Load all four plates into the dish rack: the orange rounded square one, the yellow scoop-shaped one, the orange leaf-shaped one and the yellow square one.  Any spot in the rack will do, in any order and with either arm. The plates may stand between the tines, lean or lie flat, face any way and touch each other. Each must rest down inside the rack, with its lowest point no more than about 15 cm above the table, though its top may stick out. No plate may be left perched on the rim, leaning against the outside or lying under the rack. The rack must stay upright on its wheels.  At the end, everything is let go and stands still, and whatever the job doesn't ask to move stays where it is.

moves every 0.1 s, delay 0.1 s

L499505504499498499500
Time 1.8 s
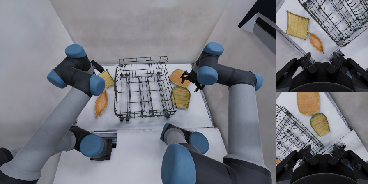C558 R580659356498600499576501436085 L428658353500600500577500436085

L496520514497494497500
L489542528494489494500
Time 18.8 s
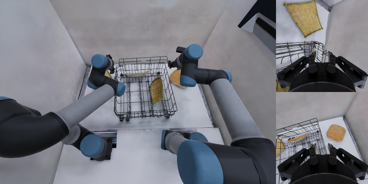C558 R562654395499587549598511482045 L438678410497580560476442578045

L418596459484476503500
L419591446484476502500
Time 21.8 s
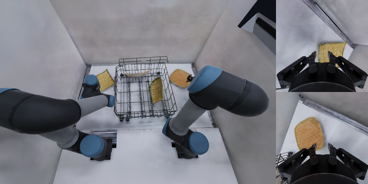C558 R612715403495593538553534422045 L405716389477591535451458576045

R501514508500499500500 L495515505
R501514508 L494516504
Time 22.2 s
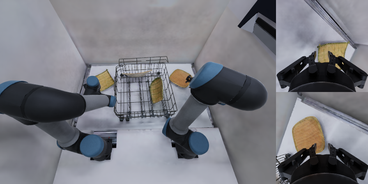C558 R613720405495593538553534423045 L404721391477591536452458577045

R500515507 L495515505
R499515507 L494515505
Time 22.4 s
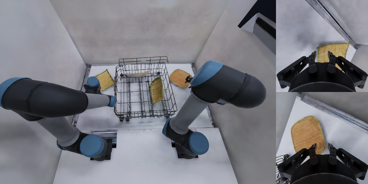C558 R613723407494593538554534423045 L403724392477591536452458577045

R499515507 L495515505
R499511506 L495511504
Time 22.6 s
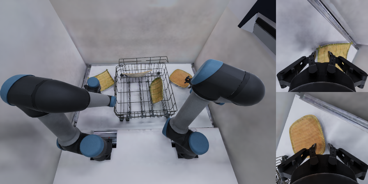C558 R612726408494592538554535423045 L402727394477591536452458577045

R500508504 L496508502
R500503502500500499460 L497504501500500500460
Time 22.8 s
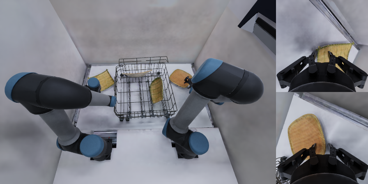C558 R612728409494592538554535423045 L402728394477591536452458577045

R500502501500500499460 L498502500500500500460
R500500501500500500460 L498500500500500500460
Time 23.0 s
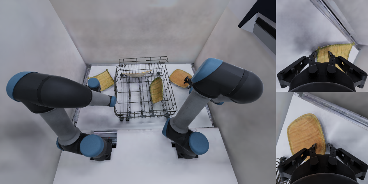C558 R612728409495592538554534423037 L402729394477591536452458577037

R500500500500500500470 L498500499500500500470
R500500500500500500478 L498500499500500500477
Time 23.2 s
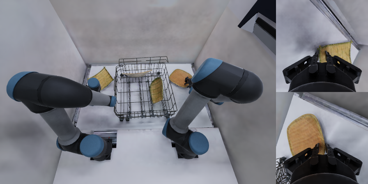C558 R612728409495592538554534423022 L402729395477591536452457577023

R499501500500500500478 L498501499500500500477
R500492499499500500478 L499493497500500500477
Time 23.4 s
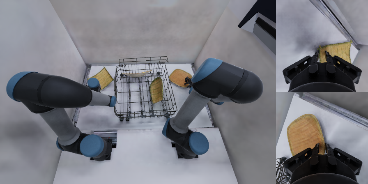C558 R612728409495592538554534423022 L402729395477590536452457577023

R500484499 L499485496
R500469499 L500470494
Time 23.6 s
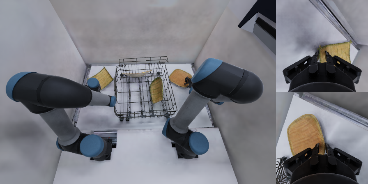C558 R612727409495593537554534423021 L402728395477590536452457576022

R500461499500500500480 L500461493499500500480
R500448498501500500482 L501448492500500500481
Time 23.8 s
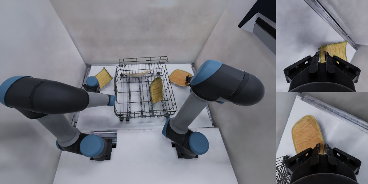C558 R612720409495593537554534423015 L402720393477591536452458577016

R501442498501500500485 L501442492500500500484
R501437498501500500487 L501438492501500500486
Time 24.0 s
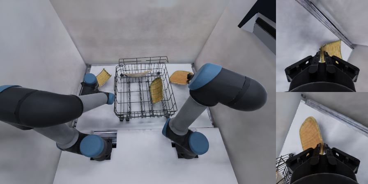C558 R612712408495593537554534423012 L402713392477591535452458577013

R501437499500500500489 L501437492500500500488
R497437497500498496490 L502437492501503500490
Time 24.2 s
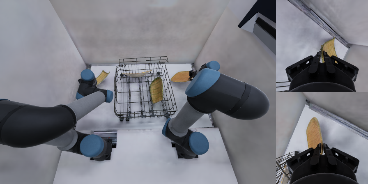C558 R612701408495593537554534423009 L402702390477591535452458577010

R494437496500497492491 L502436492501505500491
R487438492501496489491 L502438493502511499491
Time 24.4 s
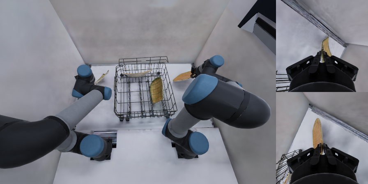C558 R612690407496593537556532424009 L402691389478591536453458578009

R482440490501496489491 L502438493502514499491
R475443487502496490491 L501440494502519499491
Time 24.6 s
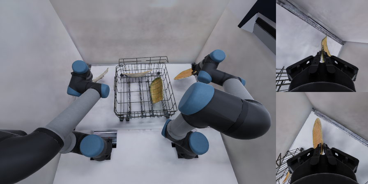C558 R609680406502593537560529425009 L402680387481591538458458580009

R473445486502496491491 L501441493502520499491
R471449485502496492491 L500445494502521498491
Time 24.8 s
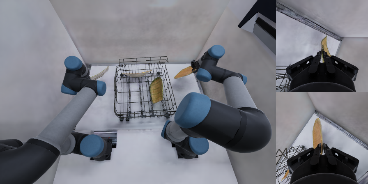C558 R603668402507592538564525427009 L403667386488590541471457586009

R472453485501497493491 L500448494502521498491
R472457486501497493491 L499452495502521498491
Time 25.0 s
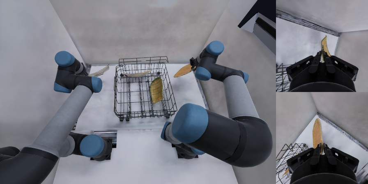C558 R598659400511592539567522429009 L403658385495590543482457588009

R473459486501498494491 L499454494502521498491
R473462487502498494491 L499458495502521498491
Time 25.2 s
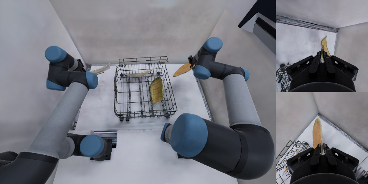C558 R595654398513591539568520430009 L403652384500590544491457590009

R474465487502498495491 L500459495502521498491
R474467488502498495491 L500462495502521498491
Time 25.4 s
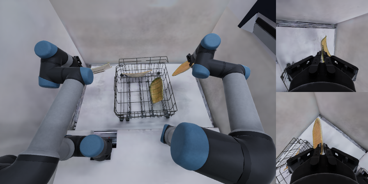C558 R590648395516590540570518431009 L403645383507590544502456590009

R475468488501498496491 L499463495501521498491
R476469488501498496491 L499466496501522498491
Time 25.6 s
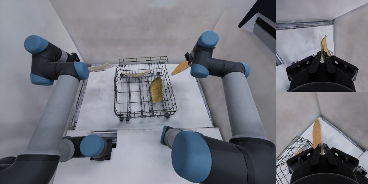C558 R584641392518589541571516432009 L403637382516589543516455588009

R477471488501498496491 L499467496501522497491
R477472488502499496491 L499469496501521497491
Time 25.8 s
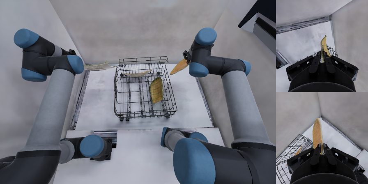C558 R581638391519589541573515433009 L403632382521589541525455586009

R478473489502499497491 L499470496501521498491
R479474489502499497491 L499472497500521498491
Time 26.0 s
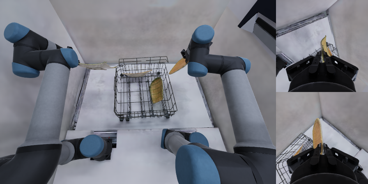C558 R577633389521588542573514433009 L403627381528588538535454581009

R479475489501498497491 L499473497500522498491
R487483493 L498482498500513498491
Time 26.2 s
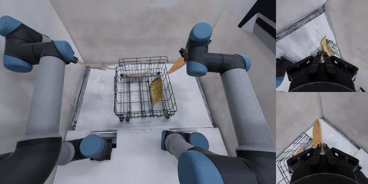C558 R573629387522588543574513434009 L403622380534588533545453576009

R494491497 L499492499501506499491
R500497500
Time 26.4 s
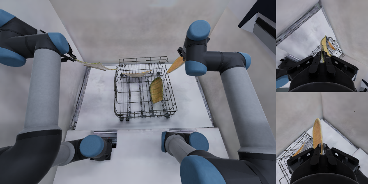C558 R571626385523587543575512435009 L403619380538587530551453572009

R500497500
R500497500
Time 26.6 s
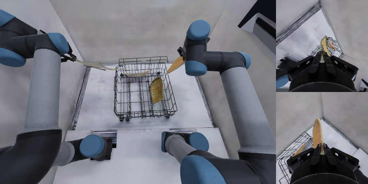C558 R571626385523587543575512435009 L403619380538587531551452571009

R500498500
hold
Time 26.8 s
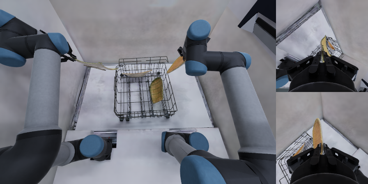C558 R571626385523587543575512435009 L403619380538587531551452571009

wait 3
L508504502500504501491
L530517507500515503491
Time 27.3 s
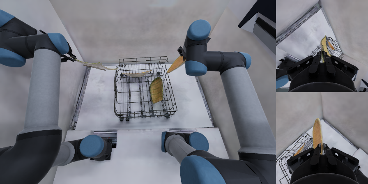C558 R571626385523587543575512435009 L403619380538587531551452571009

L560535512500530504491
L587552512500543505491
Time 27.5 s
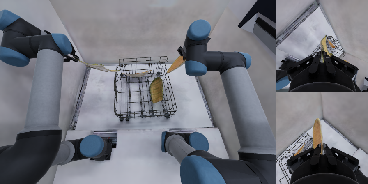C558 R571626385523587543575512435009 L412624382540588524563454562009

L602561505500550505491
L606564493501553505491
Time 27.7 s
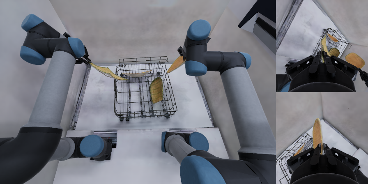C558 R571626385523587543575512435009 L430635384543589512581456539009

L598559483501550504491
L580549479501542503491
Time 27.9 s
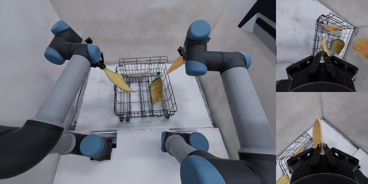C558 R571626385523587543575512435009 L444643382543590501589457518009

L552532484500527502491
L523516492500512501491
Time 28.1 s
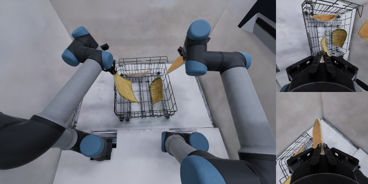C558 R571626385523587543575512435009 L458651379541591491591459495009

L506505498499503500491
L501502500
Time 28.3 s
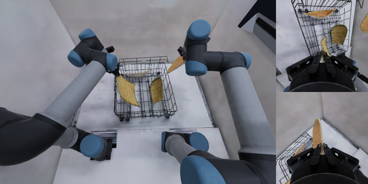C558 R571626385523587543575512435009 L461653377540591489591459489009

hold
hold
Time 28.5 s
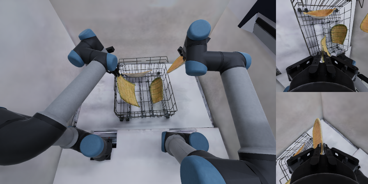C558 R571626385523587543575512435009 L461653377540591488590459489009

R489505497500496500491
R462520488498486498491
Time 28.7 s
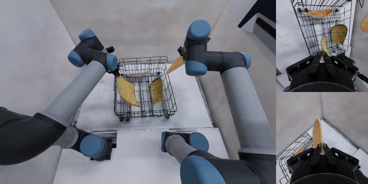C558 R570626385523587543575512435009 L461654377540591488591459489009

R429540473496472496491
R407555456494462494491
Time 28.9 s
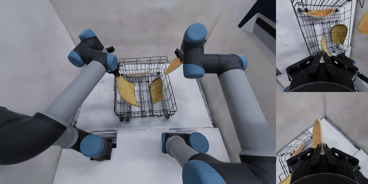C558 R559632381518588545584510447009 L461654377540591488591459489009

R406560444494459494491
R421553442495463494491
